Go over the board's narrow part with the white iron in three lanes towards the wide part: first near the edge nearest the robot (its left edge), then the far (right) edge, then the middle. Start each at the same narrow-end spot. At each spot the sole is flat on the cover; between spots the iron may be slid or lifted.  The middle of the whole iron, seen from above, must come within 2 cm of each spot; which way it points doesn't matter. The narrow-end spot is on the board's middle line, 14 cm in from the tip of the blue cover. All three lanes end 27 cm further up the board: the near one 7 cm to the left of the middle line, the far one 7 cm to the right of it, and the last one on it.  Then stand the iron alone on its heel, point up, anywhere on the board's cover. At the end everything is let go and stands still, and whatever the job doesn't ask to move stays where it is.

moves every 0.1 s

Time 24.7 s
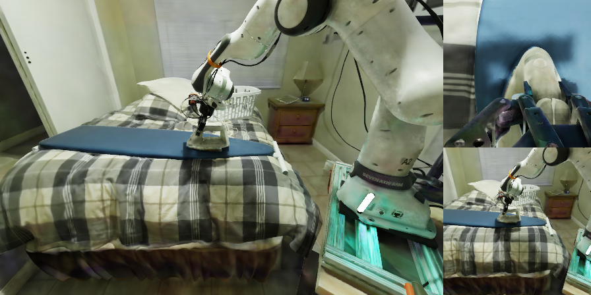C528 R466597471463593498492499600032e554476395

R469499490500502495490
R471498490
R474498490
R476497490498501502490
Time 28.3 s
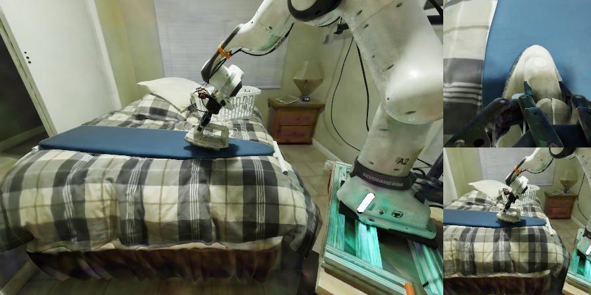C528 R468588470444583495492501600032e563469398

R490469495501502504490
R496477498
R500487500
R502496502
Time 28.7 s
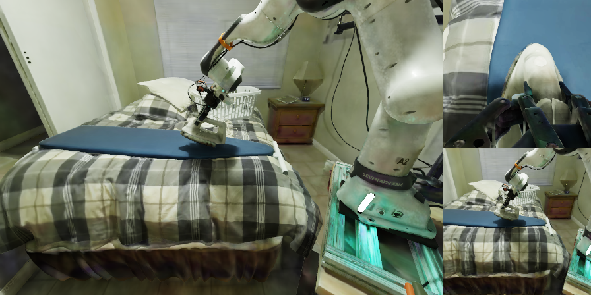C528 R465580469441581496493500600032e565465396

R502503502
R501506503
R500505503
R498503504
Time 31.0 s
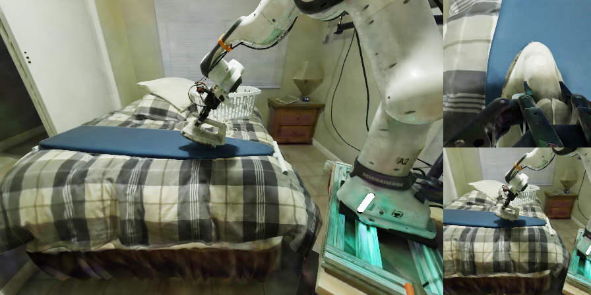C528 R466583469442582496493500600032e564467396

R491525499500500491490
R485531500501501486490
R482535500501501483490
R479534501501501482490
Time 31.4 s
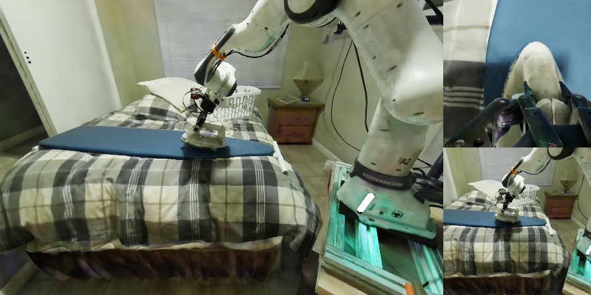C528 R463590469453588497492500600032e559471395

R479532501501501481490
R485522503500502487490
R491515504500502492490
R496511504499501496490
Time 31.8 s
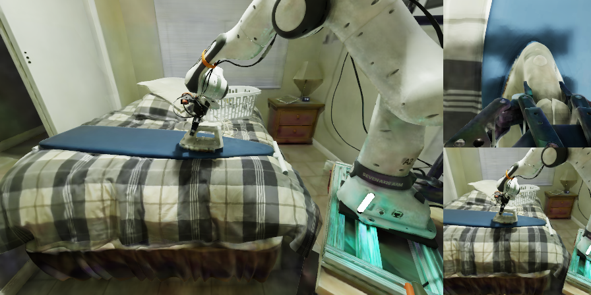C528 R459595468464593498493499600032e552478393

R499509504499501497490
R500508503
R501508502
R501508501
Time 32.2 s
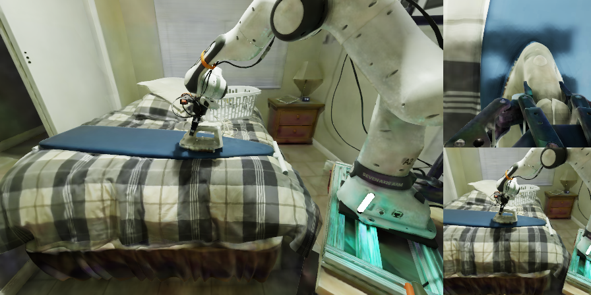C528 R458596469465593497493500600032e551479394

R502507501
R502506500
R503505500
R503505500
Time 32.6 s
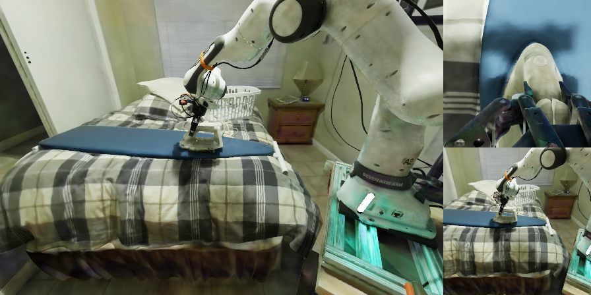C528 R458596469465594497493500600032e551480394

R504504500
R504504500
R504504501
R504503500
R503503500
R503503500
R503503500
R503503499
R502502499
R502502499
R502502499
R502502499
R501501499
R501501499
R501501499
R501501499
R501501499
R501501499
R501501499
R501505499
R501509499
R501509499
R501509499
R505495499500500505490
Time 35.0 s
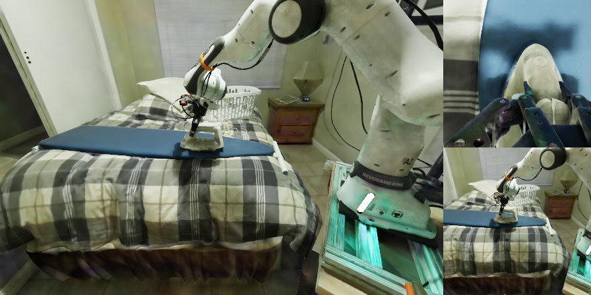C528 R458597469466594498493500600032e551479394

R509482499499500510490
R523471501499500516490
R536461503499501519490
R558457506499503519490
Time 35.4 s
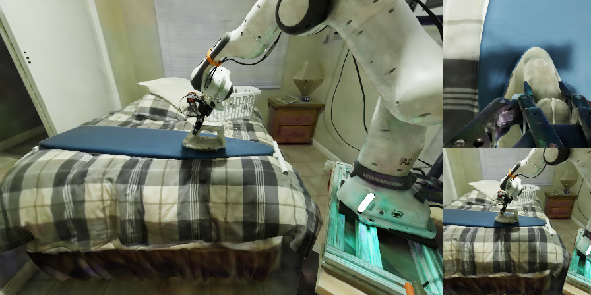C528 R464594471455589497494500600032e557474396

R574456506499504518490
R587459506500506514490
R594462506501507511490
R595466505501507508490
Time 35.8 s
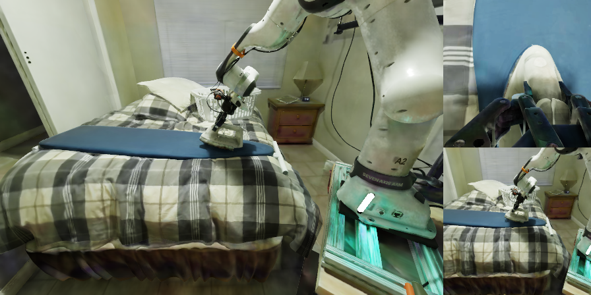C528 R493592476446584499499501600032e571464399

R591469504501507507490
R582473504501507505490
R575477506501507504490
R559485506501506501490
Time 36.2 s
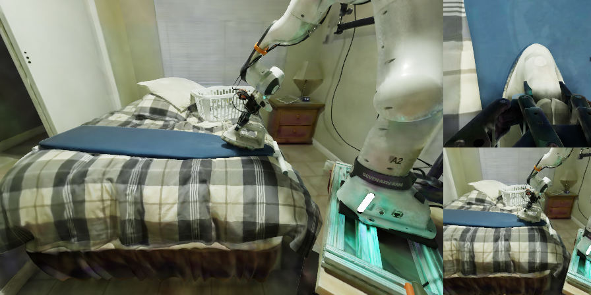C528 R522592479447585502507501600032e582457398

R544493507501505498490
R520503506501503493490
R504512506500502488490
R493518506500502484490
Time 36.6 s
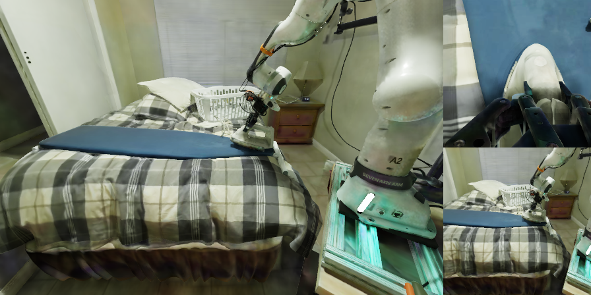C528 R531595479454589503508501600032e584456398

R485522508500503482490
R485516509500503487490
R488510510500503493490
R493504510500503497490
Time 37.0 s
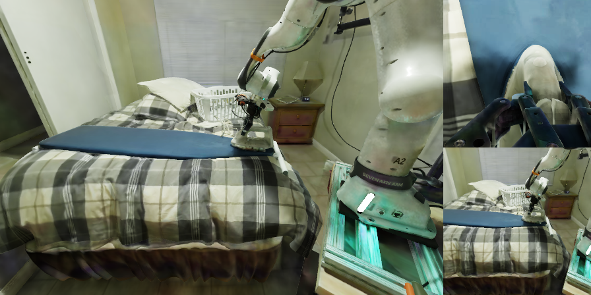C528 R529599479466594502508501600032e578459398

R494501510
R494501510
R494501510
R494501509
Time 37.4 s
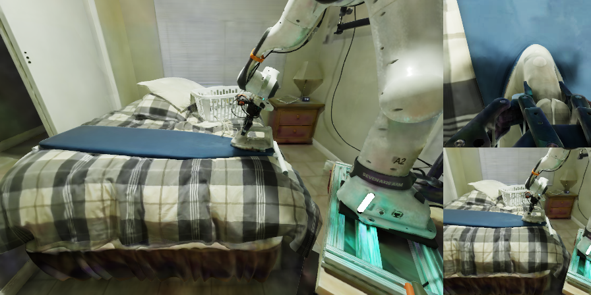C528 R529599479466594502510501600032e578459398

R494501508
R494501508
R494500508
R494500508
R494500508
R494500507
R494500507
R494500507
R494500507
R494500507
R494504507
R494508507
R494508507
R494508507
R498495507502500506490
R502481507502500511490
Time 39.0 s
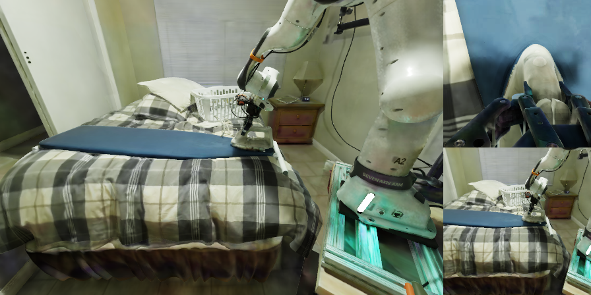C528 R529599480466594503511501599032e578459398

R499470506503502516490
R496459505504503520490
R477452505504506521490
R457447505505509520490
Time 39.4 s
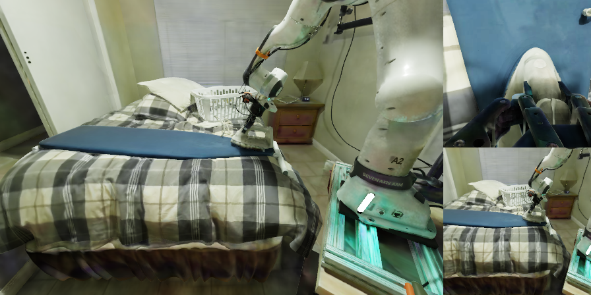C528 R529596482454589507517501598032e581458399

R426448511505513517490
R402450517505516514490
R388456532506519509490
R383464545505521507490
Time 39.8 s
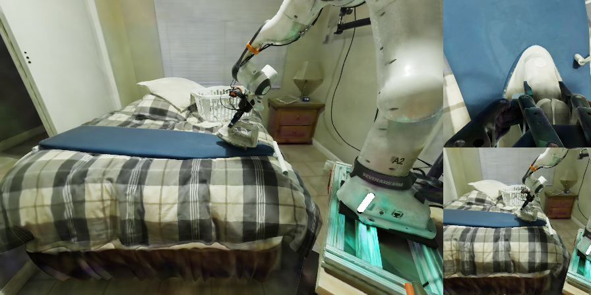C528 R507589485448584516532502595032e576460398

R388474557504522504490
R396482565503521503490
R413490567502518500490
R425495566502514498490
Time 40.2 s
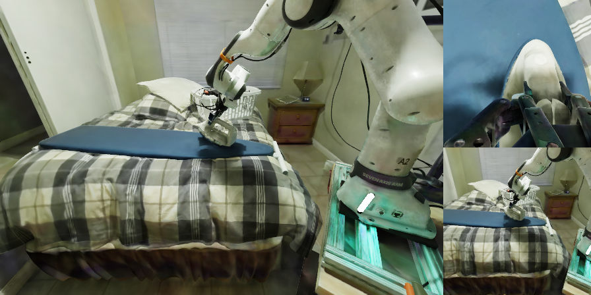C528 R481591498454586524549501587032e560474400

R442500554499509495490
R452505541496505492490
R460509532494503490490
R463510527493501488490
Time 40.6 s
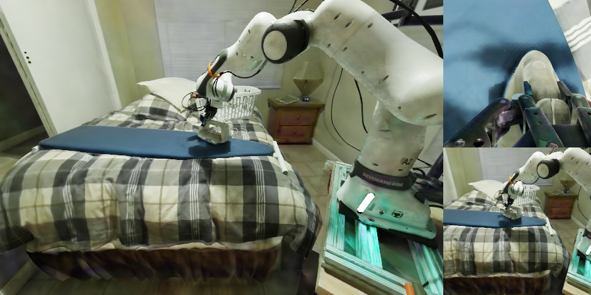C528 R472597507466591522555500584032e550490401

R469502521496500492490
R500500500500500500490
hold
hold
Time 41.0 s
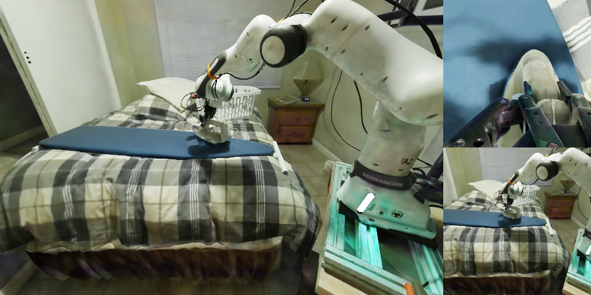C528 R472598507468592522555500584032e549491402

hold
R504489497502500503490
R508479494504500506490
R512469492506500510490
R515459488508499513490
